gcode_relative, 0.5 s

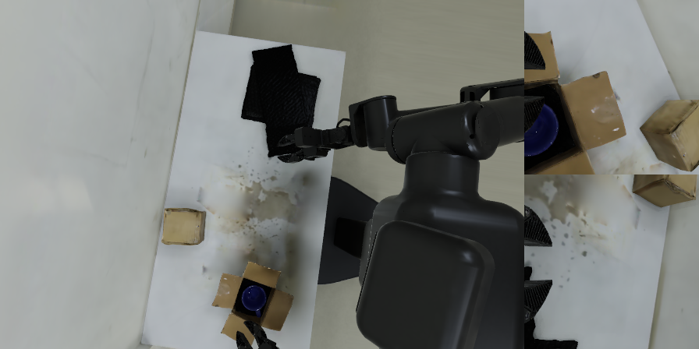R 231 -256 179, 66 13 -74, 22 -98 2, 32. L 263 300 202, 51 -19 -84, -47 -88 -9, 26. Camera 266 -73 1148, 2 -10 -99, -99 -15 0

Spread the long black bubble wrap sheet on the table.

T1 G91 G1 X-29.8 Y-22.3 Z-38.2 A-1.4 B9.3 C1.9 S30.0
T2 G91 G1 X0.2 Y-17.0 Z-17.7 A10.8 B14.7 C-7.9 S23.4
